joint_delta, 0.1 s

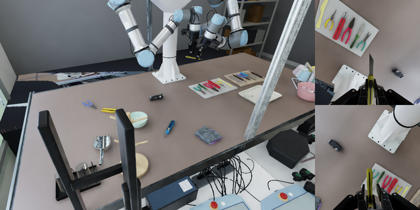R joints 26 -28 113 -136 106 -142, 329 6 334, 0 0 -100, -56 83 -1, 35. L joints -41 -143 -108 -60 -137 -95, 371 34 310, -28 -19 -94, 56 -83 0, 16. Camera 1445 -870 789, -74 38 -56, 45 89 0

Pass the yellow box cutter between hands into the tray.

R510528508462506492532 L500500500500500500484
